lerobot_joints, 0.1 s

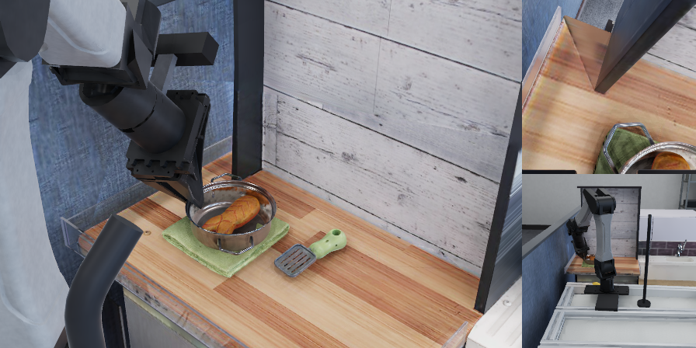R joints 36 92 49 -14 22 9, 306 154 35, 62 0 -78, 28 -93 22, 5. Camera -134 -355 515, 61 56 -55, 68 -74 0
{"j1.pos": 36.3, "j2.pos": 92.0, "j3.pos": 48.7, "j4.pos": -14.2, "j5.pos": 21.7, "j6.pos": 9.0, "grip.pos": 6}

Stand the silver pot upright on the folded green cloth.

{"j1.pos": 36.2, "j2.pos": 91.6, "j3.pos": 48.4, "j4.pos": -14.5, "j5.pos": 21.2, "j6.pos": 8.7, "grip.pos": 0}
